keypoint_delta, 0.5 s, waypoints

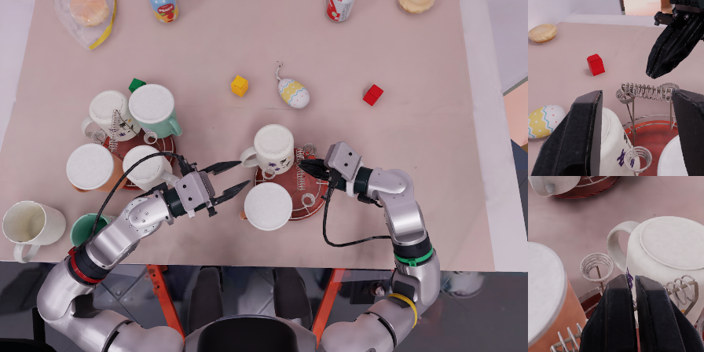R 96 666 199, -83 41 37, 42 3 91, 4. L -27 599 163, 88 13 46, 44 16 -89, 32. Camera 853, 2 97 26, 100 -2 0

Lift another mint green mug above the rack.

R516500490479486469517493542 L476468501503437506487434515
